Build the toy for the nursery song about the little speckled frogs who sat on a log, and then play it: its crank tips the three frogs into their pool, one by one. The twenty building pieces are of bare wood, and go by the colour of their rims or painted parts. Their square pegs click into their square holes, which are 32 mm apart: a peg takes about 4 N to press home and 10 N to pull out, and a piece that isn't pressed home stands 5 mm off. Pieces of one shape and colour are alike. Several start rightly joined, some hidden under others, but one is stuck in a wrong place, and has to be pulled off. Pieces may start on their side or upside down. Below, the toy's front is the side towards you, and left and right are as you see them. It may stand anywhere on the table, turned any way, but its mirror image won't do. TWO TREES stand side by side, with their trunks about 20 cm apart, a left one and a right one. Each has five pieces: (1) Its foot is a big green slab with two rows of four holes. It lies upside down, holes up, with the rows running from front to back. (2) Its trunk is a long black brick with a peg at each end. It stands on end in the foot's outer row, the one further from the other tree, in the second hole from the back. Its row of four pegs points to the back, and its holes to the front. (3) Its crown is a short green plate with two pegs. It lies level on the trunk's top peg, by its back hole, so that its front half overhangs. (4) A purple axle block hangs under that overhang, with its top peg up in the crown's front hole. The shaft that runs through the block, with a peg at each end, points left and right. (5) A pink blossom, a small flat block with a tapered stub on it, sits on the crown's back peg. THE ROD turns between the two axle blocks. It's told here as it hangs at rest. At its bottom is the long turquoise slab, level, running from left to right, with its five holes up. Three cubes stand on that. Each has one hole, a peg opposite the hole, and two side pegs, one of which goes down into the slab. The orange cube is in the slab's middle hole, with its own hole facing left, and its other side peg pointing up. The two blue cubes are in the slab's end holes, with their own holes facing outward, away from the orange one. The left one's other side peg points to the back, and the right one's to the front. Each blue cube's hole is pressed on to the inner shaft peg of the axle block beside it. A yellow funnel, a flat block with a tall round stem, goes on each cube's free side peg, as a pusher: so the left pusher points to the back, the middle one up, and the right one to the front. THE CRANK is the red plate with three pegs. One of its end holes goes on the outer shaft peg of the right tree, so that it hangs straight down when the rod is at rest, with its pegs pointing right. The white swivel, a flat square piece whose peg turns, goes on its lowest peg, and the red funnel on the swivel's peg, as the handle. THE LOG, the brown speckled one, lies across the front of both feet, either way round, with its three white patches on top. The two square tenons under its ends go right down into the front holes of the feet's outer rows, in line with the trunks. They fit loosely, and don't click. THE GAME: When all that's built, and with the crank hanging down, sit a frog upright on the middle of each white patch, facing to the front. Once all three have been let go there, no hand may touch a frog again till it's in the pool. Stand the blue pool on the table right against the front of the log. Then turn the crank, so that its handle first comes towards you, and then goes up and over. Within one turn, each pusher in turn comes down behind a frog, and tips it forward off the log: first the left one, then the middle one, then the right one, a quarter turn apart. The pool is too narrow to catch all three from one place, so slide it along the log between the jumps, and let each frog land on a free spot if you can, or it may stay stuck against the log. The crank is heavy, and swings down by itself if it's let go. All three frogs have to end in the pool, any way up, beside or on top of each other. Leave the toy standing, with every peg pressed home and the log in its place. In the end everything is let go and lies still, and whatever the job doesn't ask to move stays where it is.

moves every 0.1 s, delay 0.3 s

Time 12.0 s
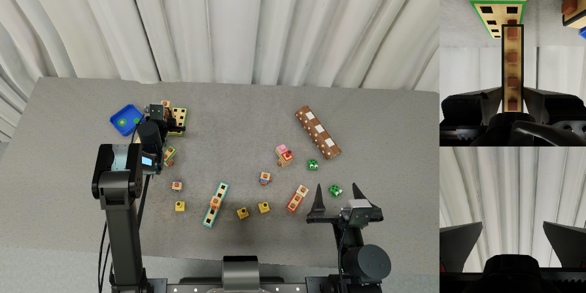C564 R569659298501504600400500501085 L447700383510529595401500510031

L501498501
L501498501
L501498501
hold
L500498500
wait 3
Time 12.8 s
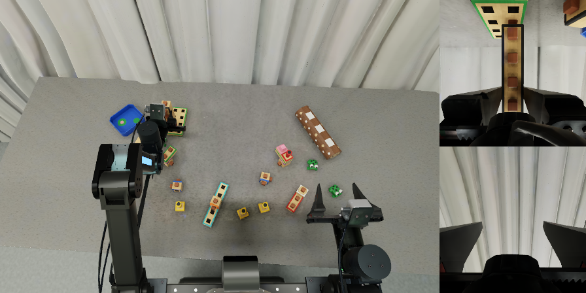C564 R569659298501504600400500501085 L447700383511529595401500511031

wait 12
L500498500
L500497500
L500498502
L499501503501500501490
L499502502
L500503500
